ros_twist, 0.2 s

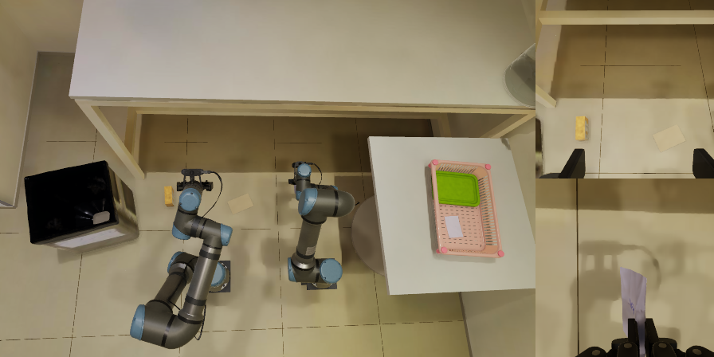R 539 -206 256, 9 -8 -99, 4 -100 8, 8. L 376 351 797, 51 1 -86, 1 -100 -1, 88. Camera -122 195 2373, 31 -10 -95, -3 -100 9

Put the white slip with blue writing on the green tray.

right_twist: {linear: {x: -0.020, y: -0.033, z: 0.232}, angular: {x: -0.10, y: -0.12, z: 0.05}}
right_gripper: {position: 0.000}
left_twist: {linear: {x: 0.000, y: 0.000, z: 0.000}, angular: {x: 0.00, y: 0.00, z: 0.00}}
left_gripper: {position: 0.088}
